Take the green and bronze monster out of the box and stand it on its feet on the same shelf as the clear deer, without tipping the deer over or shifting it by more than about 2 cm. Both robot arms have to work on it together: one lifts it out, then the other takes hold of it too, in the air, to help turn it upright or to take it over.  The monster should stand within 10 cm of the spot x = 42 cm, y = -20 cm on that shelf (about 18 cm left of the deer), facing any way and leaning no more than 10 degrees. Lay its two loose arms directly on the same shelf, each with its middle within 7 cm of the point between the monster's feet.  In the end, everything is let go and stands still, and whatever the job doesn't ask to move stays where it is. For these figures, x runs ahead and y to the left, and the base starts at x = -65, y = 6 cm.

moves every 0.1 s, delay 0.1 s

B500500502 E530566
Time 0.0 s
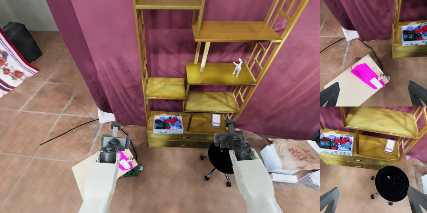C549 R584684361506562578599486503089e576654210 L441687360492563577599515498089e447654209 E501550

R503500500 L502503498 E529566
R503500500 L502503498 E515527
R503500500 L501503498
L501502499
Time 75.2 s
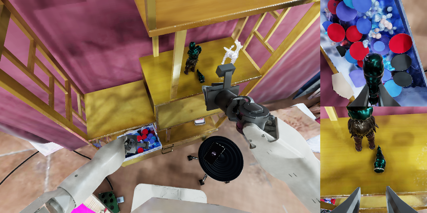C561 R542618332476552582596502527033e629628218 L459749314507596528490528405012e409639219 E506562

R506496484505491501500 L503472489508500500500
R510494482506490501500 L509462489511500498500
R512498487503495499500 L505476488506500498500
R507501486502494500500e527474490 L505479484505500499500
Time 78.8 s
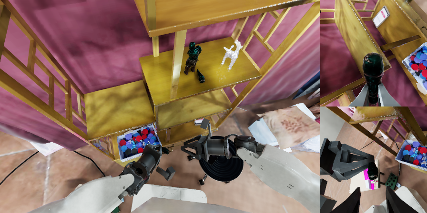C561 R520658290410542512541570559033e643616206 L498669292542564565466577446012e383619202 E506562

R494505498497498502500 L498495502
R495507498496498501500 L499495502
R493506497497498501500 L499495502
R493503497498498502500 L499495502
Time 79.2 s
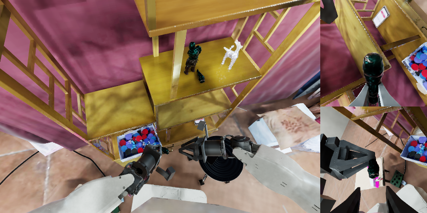C561 R518661288409541507537574556033e641618207 L498669292542564565466577446012e383619202 E506562

R495502499498498502500e500501509 L499495502
R496503499498498501500e501500510 L499495502
R497502501498498501500 L498496502
R498500503 L498497501
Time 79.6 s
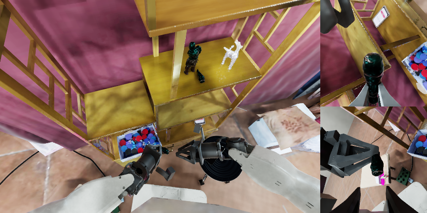C561 R515663285408538502533578554033e640619209 L498669292542564565465577446012e383619203 E506562

R499499502 L500497501
R498498501 L500497501
R499498501 L500497501
R499497501 L500497501
R499497501 L500497501
R498497501 L500497501
R499497500 L500497500
R499497500 L500497500
R499498501 L500498500
L500498501
L500498501
L500498500
R500498501
hold
L500498500
L500498501
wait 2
R491502501500500500508
R482507502500500500508
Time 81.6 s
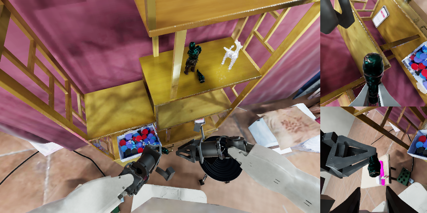C561 R515664287407538502533578553034e639620210 L498669292542564564465577446012e382619203 E506562

R477508503500500500505
R479506501
R485504502
R492502502
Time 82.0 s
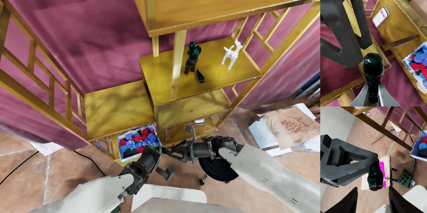C561 R507667287407537501532578553040e634625212 L498669292542564565465577446012e382619203 E506562

R494503502e499498508
R494502502e500497509
R494502503
R495501506
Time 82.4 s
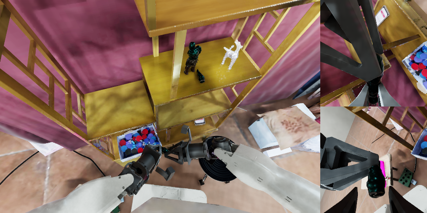C561 R504669286408538500532578553040e633626214 L498669292542564565465577446012e382619203 E506562

R493501504
R493501502
R495501501
R498501501
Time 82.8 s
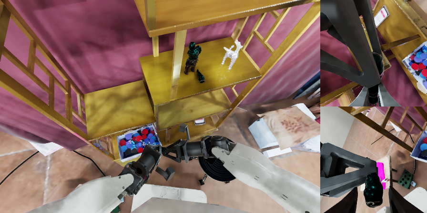C561 R502669287407538501532578553040e631627215 L498669292542564565465577446012e382619203 E506562

Re502496504
Re503496504
R501499502
R503499502
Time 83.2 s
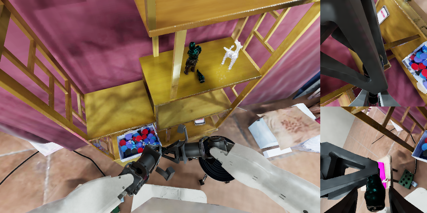C561 R501669287407538500532578553040e631627216 L498669292542564565465577446012e382619203 E506562

R503499502
R502499501
hold
R501499501
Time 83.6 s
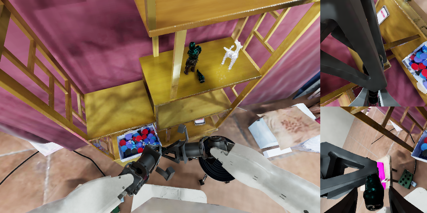C561 R501670287407538501532578553040e631627216 L498669292542564565465577446012e382619203 E506562

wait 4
R500498500500500500495
R500498500500500500495
R500498500500500500492
R500499500500500500492
R500498500500500500492
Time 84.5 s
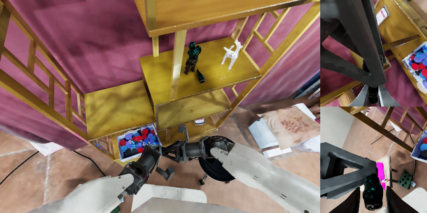C561 R501670287407538501532578553031e631627216 L498669292542564565465577446012e382619203 E506562

R500498500500500500492
R500498500500500500492
R500499500500500500492
R500499500500500500492
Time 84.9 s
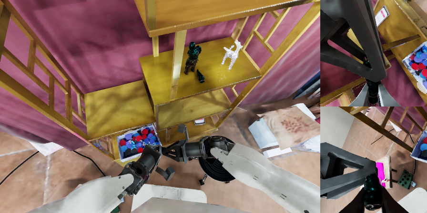C561 R501670287407538501532578553018e631627216 L498669292542564565465577446012e382619203 E506562

R500499500500500500492
R500499500500500500493
R500499500500500500495
R500499500500500500495
